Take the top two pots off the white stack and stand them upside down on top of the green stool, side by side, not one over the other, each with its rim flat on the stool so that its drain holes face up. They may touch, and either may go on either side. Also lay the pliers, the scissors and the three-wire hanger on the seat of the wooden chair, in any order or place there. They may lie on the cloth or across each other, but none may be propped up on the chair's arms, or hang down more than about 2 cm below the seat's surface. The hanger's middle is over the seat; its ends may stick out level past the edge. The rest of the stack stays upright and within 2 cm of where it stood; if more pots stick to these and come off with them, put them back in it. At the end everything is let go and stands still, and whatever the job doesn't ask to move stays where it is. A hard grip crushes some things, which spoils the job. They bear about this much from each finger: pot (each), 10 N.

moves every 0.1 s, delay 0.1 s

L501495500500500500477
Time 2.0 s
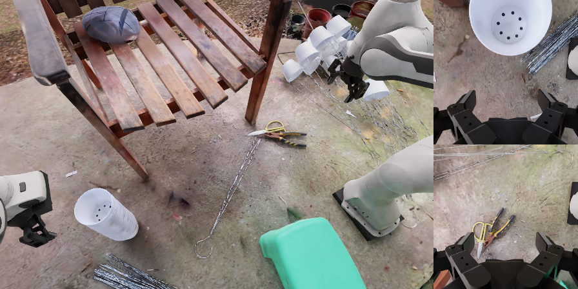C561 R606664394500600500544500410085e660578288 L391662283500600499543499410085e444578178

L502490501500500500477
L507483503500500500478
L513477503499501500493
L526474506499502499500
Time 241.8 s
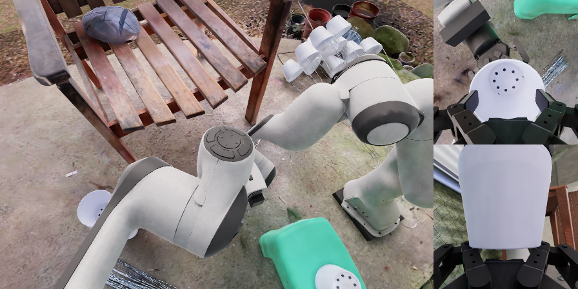C561 R492669274450450429418500557058e583599335 L499654284494599491534494406080e447576184

hold
hold
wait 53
R500499500500500500527
R500499500500500500527
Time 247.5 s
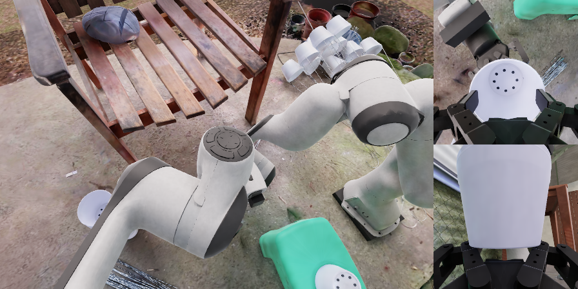C561 R492670274450450429418500557059e583599335 L499654284494599491534493406080e447576184

R500499500500500500526
R501499500500500500513
L501497502
L501496502
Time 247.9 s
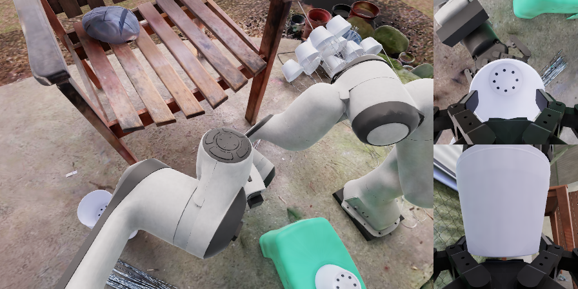C561 R492669274451450429418500557085e583599335 L499655284494599491534493406080e447576184

L501496502
L501497501
L501497501
L501497501
L501498501
hold
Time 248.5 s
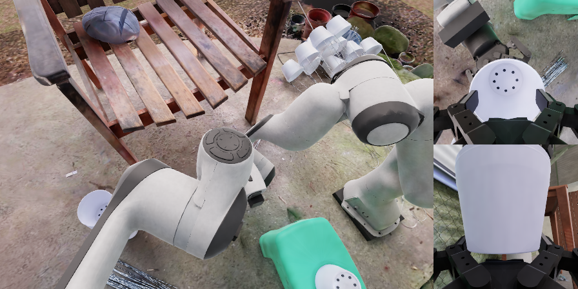C561 R492669274451450429418500557085e583599335 L499655284495599491534494406080e447576184

hold
hold
hold
hold
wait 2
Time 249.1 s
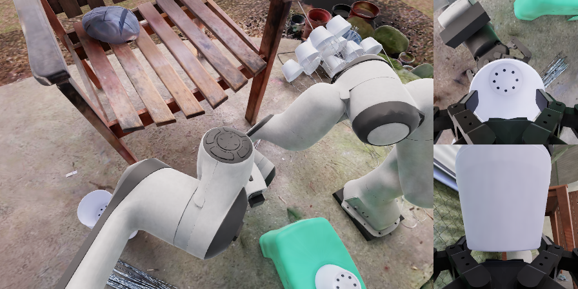C561 R492669274451450429418500557085e583599335 L499655284495600492534494406080e447576184

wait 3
L499497499
L498494499
L497486498
L496478498
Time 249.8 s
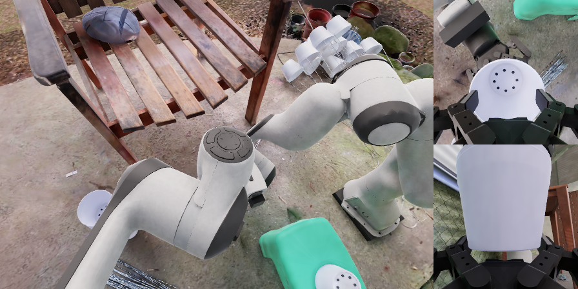C561 R492669274451450429418500557085e583599335 L499654284495599491534493406080e447576184

L489471498
L481468499
L469470501
L458473502
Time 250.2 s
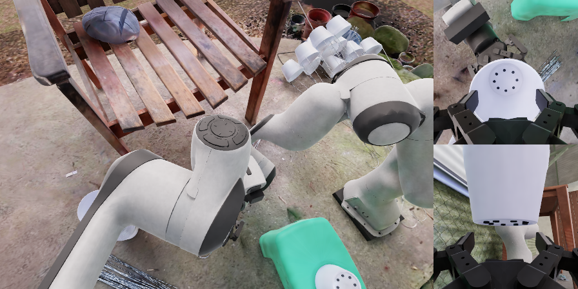C561 R492669274451450429418500557085e583599335 L496646284497599489535491407080e446576183

L463481502502501503500
L459488503502501503500
L456493504502501503500
L451496505502501503500
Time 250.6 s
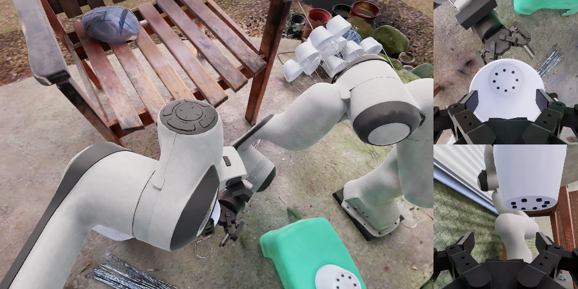C561 R492669274451450429418500557085e583599335 L488640285497599489535491407080e445577181

L445498505503501503500
Re500501506 L443498505503500502500
Re500502507 L442498503503500502500
L456499501503501502500
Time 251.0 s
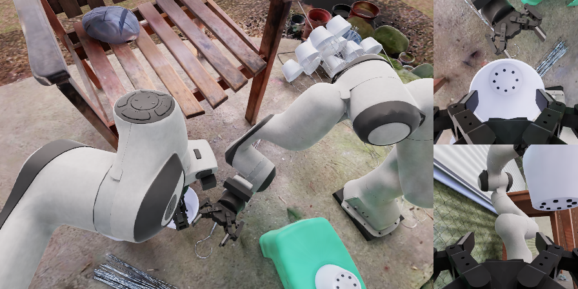C561 R492669274451450429418500557085e583599335 L473639288498600490535492407080e443578179

R497503502500501500460 L456499500503501502500
R495504503501502499460 L454499500503501502500
R493503503501503500460 L448499501504501502500
R494503502501503500460 L457500500503500502500
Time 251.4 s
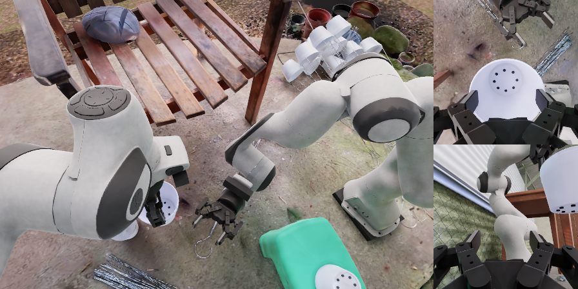C561 R492669275450450429418500558053e584598336 L461637289499600492534493406080e443578177

R488501504500504500471 L456500500504500502500
R483500507500506500480 L454500500504501502500
R478499510500508500490 L449499502505501502500
R478499509500508500500 L459500501504501502500
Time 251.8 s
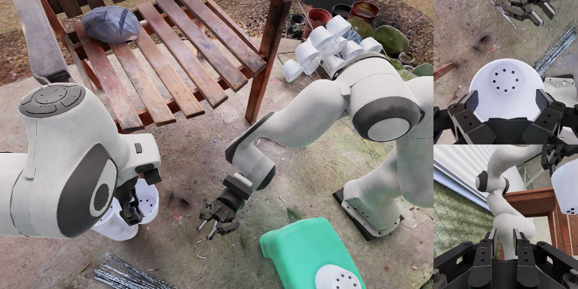C561 R491669276449450430419500559024e584598337 L451636290500600493535493406080e443579176

R471498512500510500500 L458501502504501501500
R465497515499512500500 L455502503505501502500
R461496517499514500500 L450503504505501502500
R456495521499516500500 L446507505505501501500
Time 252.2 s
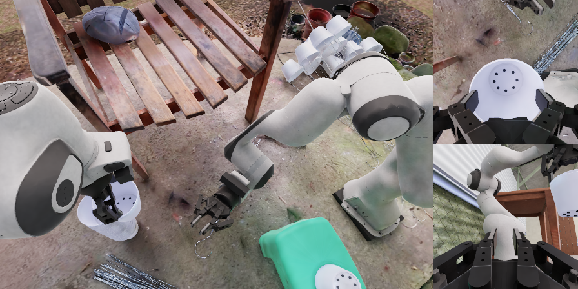C561 R485668280443451434424500565024e584598337 L438635291502600495535495406080e442579175

R452496524499517500500 L445510504504501501500
R455497522499516500500 L452512503504501502500
R453497524499516500500 L459518503503501502500
R451498525499517501500 L464523504502501503500
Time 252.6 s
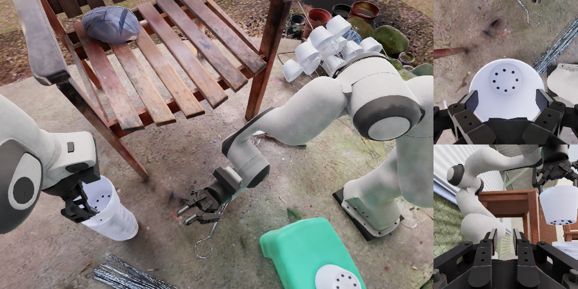C561 R474665287435452442434499575024e584599337 L425637292504600498535496406080e442579175

R455500522498516501500 L470524504502501503500
R453500523498517501500 L475530504501501503500
R450501524498517500500 L479534504501501503500
R454502522498516500500 L482533503501501503500
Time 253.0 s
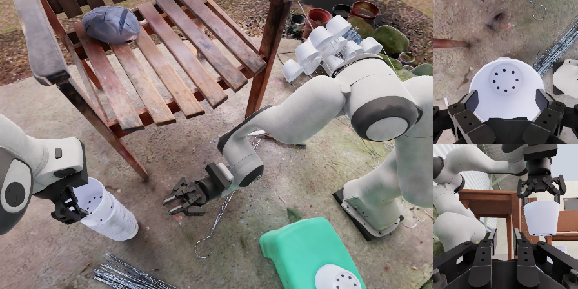C561 R465664293428451450444499583024e583600337 L419642292504600499535498406080e442579176

R452501522498516501500 L486536503500501503500
R450500521498516501500 L489537502500501503500
R458502515498513500500 L490529502500502503500
R458502510498511500500e485523505 L491527502501502503500
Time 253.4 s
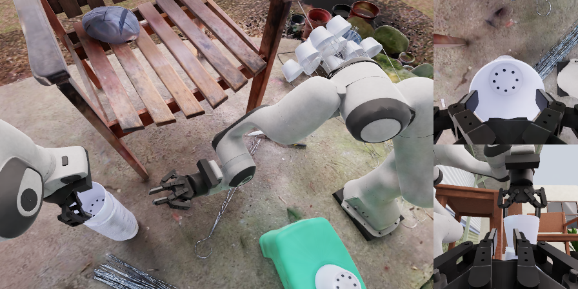C561 R453662300422451461456499590024e581603338 L417652293504600499536497407080e441578176

R460503507498510500500e485524506 L492524503501502503500
R464503506498509500500 L493521503501502503500
R466503506497508501500 L494519502501502503500
R469504504497507500500 L494517503500502503500
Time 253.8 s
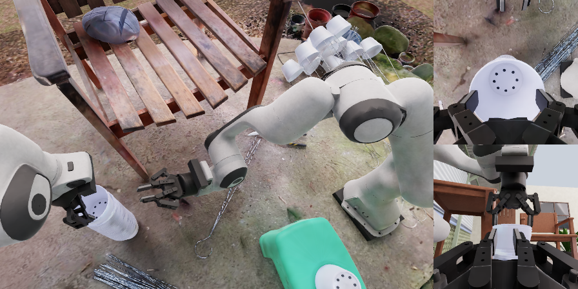C561 R446661301420451465461498592024e579606339 L417657292504600499535498406080e441578177

R471504502497506500500 L495515503500502503500
R475505501497505500500e489521506 L495513503500502503500
R477504499498505500500e489520506 L495512504501502503500
R478504499498504500500 L495512504501502503500
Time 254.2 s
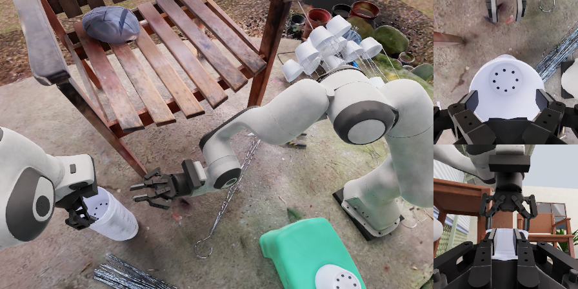C561 R441661301419451466462498593024e577608339 L416659292504600499535497407080e441578177

R479505500498504500500 L495512503501502503500
R482505500498503500500 L496512503500502503500
R483505499498503500500 L496511503500502503500
R484505498e492518506 L496511503500502503500
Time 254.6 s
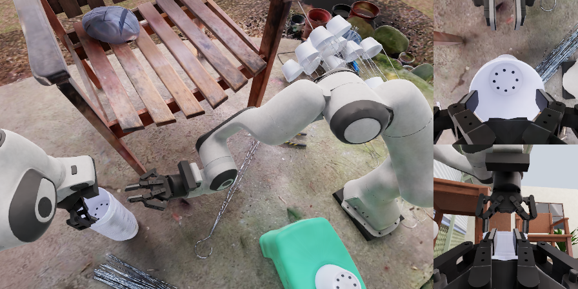C561 R438660300419451468464499593024e576611340 L416660292504600499535498407080e441578177

R485505498e492517506 L496510503501502503500
R487505499 L496509503501502503500
R489506501 L496508503501502503500
R491507500 L496507503500502503500
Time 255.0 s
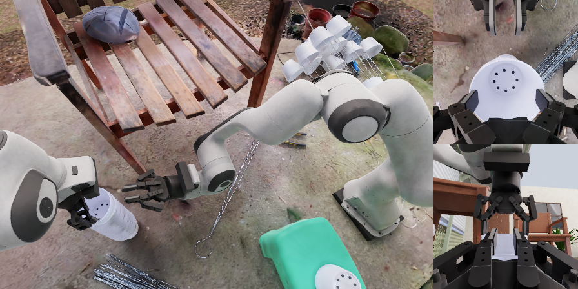C561 R437660300418451470465500594024e575612341 L416661292503600499536498407080e441578178

R492506499 L496507503500502503500
R493505499 L497506502
R495504499 L498505502
R497502499 L499502501
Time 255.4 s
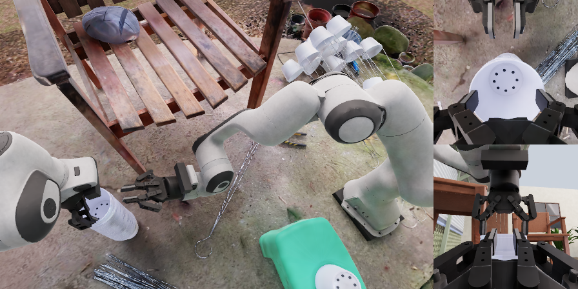C561 R435662300418451471466500594024e574614342 L415663293501600499534499406080e441577178

hold
hold
R501498499
R501498499
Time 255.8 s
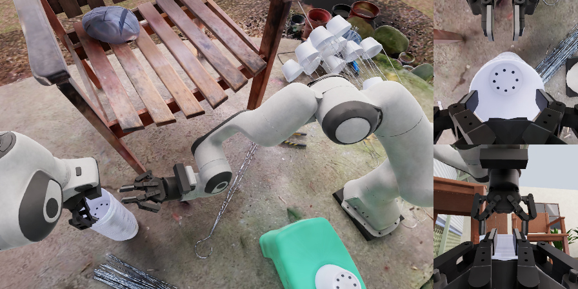C561 R434662300418450471466500594024e574616342 L415663293501600499534499406080e441577179

R502499499
hold
R500499499
R498499498
R495499496
R492499495
R491499494
R490501493e495511501
R489502493e494514501
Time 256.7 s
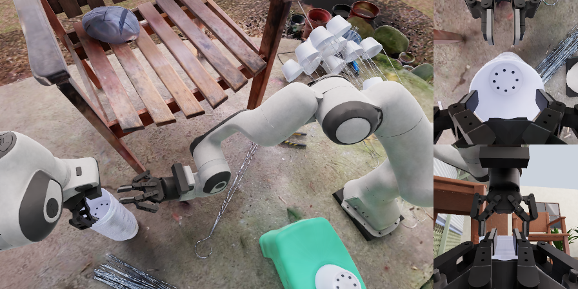C561 R433661299418451470466500594024e574616342 L415663293501600499534499406080e441577179

R491503495
R492504499
R494504501
R494503501
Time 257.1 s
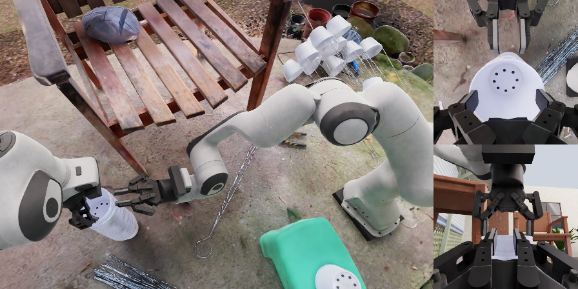C561 R431661298418451470466500594024e573617342 L415663293501600499534499406080e441577179

R494502500
R495502499
R495502498e497510505
R496503498e497509505
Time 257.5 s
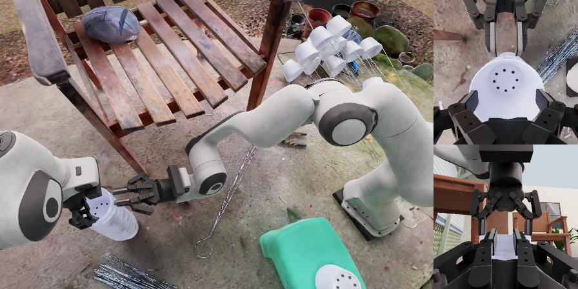C561 R430661298418451470466500594024e572619342 L415663293501600499534499406080e441577179

R497503499
R498503501
R498503501
R499502500
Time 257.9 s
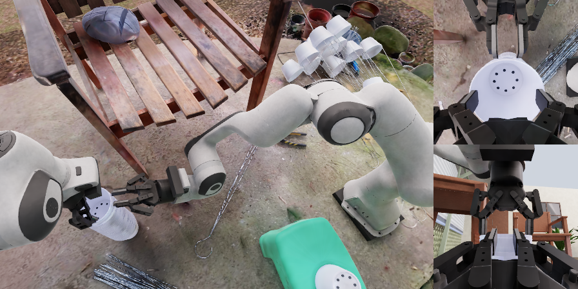C561 R429662298418451470466500594024e572620343 L415663293501600499534499406080e441577179

hold
hold
hold
hold
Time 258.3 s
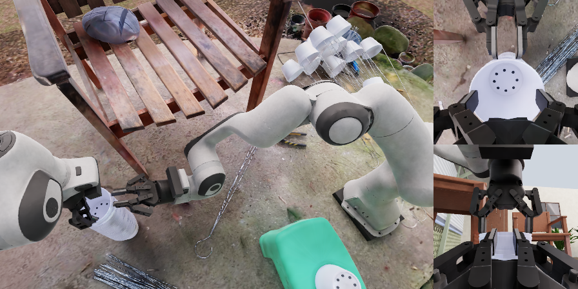C561 R429662297418451471466500594024e572621343 L415663293501600499534499406080e441577179

hold
R500500500
R499500499
R498500499
R498500499
R498500499
R498500499
R498500499
R498500499
R498500499
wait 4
R501500500
R503500501
R505500502
R507500503
R507500502
R507500502
R507500502
R507500502
R507500502
R507500502
R506500503
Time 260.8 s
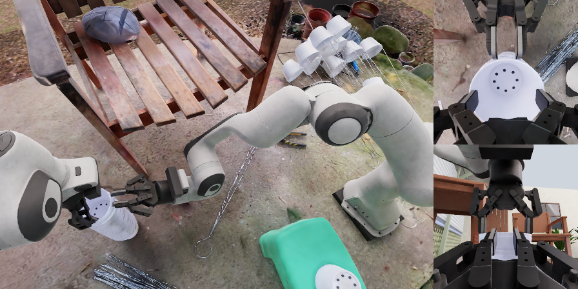C561 R429662297418450471466501594024e572621343 L415663293501600499534499406080e441577178

R505500503
R504499502
R504497501 L498500500
R503497499 L497501500
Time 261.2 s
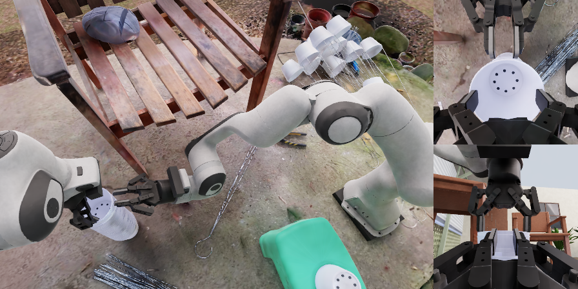C561 R430663298418450471466501594024e572621343 L416663293501600499533499406080e440577178

R502497498 L497501500
R501499498 L497501500
L497501500
L497501500
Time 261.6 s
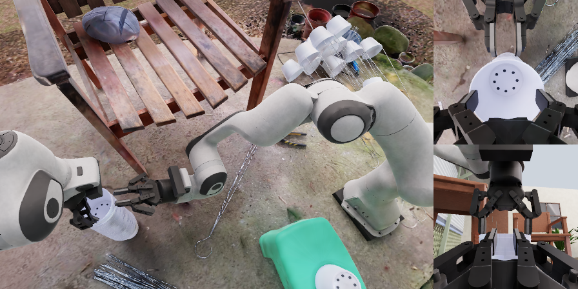C561 R431662298418451470466500594024e573619344 L416663293501600499533499406080e441577178

L498501500
hold
hold
hold
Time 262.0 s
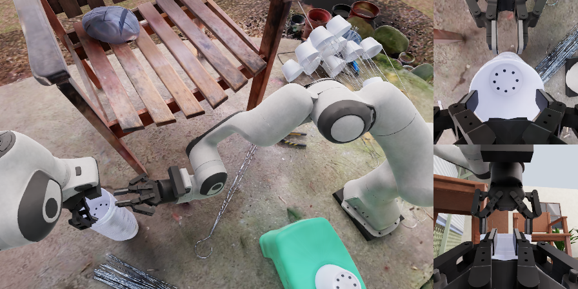C561 R431662298418451470466500594024e573619344 L415663293501600499534499406080e441577178

hold
hold
R498499501500500500490
R498498500500500500490
R498496500500500500490
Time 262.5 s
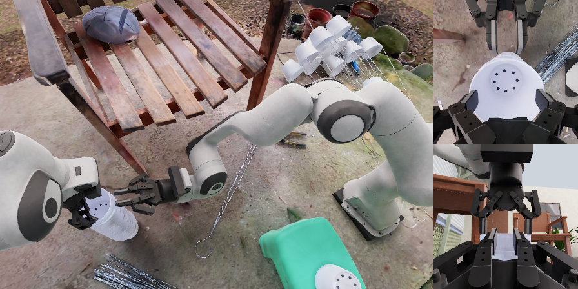C561 R431662298418451470466500594014e573619344 L415663293501600499534499406080e441577178

R498494500
R498492500
R498491500
R498492500
